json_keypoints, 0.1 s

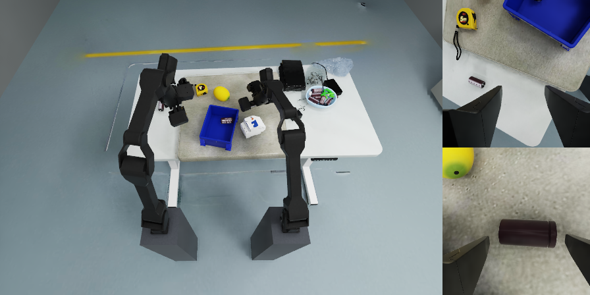R 573 -141 32, 41 31 -86, 43 -89 -12, 77. L 396 179 228, 37 -8 -93, -89 -33 -33, 43. Camera -192 8 920, 50 0 -86, -1 -100 -1
{"right": {"points": [524.5, -177.8, 135.6, 552.1, -97.4, 38.0, 594.2, -184.5, 26.7]}, "left": {"points": [352.1, 188.6, 339.5, 368.4, 169.1, 218.0, 424.6, 189.8, 238.7]}}

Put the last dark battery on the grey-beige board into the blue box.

{"right": {"points": [529.7, -174.1, 128.1, 557.8, -93.5, 30.5, 599.9, -181.7, 19.2]}, "left": {"points": [351.9, 188.7, 339.6, 367.9, 169.0, 218.0, 424.7, 190.0, 239.0]}}
